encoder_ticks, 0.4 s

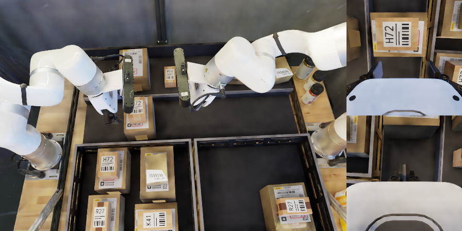R joints 138 -1 -150 52 7 26 -21, 95 2 214, -1 43 -90, 100 7 2, 0. L joints 0 -42 17 21 11 49 5, 86 234 199, 2 -20 -98, -100 -5 0, 82. Camera -321 50 988, 43 0 -90, -4 -100 -2
3620,2041,346,2638,2129,2344,1814,0,2043,1572,2238,2292,2174,2604,2105,82

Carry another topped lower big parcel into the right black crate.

3690,1796,291,2816,1935,2290,1955,0,2071,1581,2284,2207,2205,2525,2135,82
